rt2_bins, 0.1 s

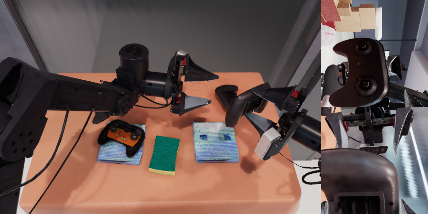R 320 -212 206, 65 75 -4, 10 -3 99, 69. L 357 -114 206, -12 -99 -4, -1 -3 100, 82. Camera -38 -1 649, 62 0 -79, 0 -100 0

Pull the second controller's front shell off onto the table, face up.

0 126 128 128 127 126 129 169 128 125 129 127 129 127 0
